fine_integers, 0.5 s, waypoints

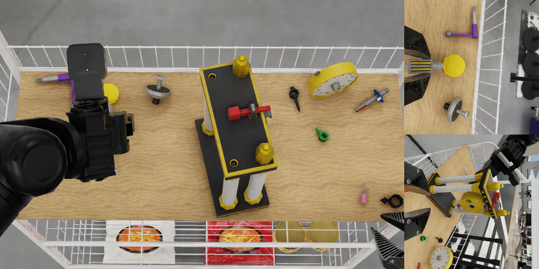R 425 -210 186, 61 72 -35, 77 -64 1, 20. L 627 185 56, 48 5 -87, 10 -100 -1, 21. Camera 238 30 1025, 35 0 -94, 1 -100 0
42468,-20966,18618,-20336,-9524,-14227,2037,62703,18501,5619,-30075,-1423,-7813,2113

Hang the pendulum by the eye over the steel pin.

42462,-20974,18594,-20338,-9520,-14234,2010,61851,16655,8155,-31379,-4521,-6086,0
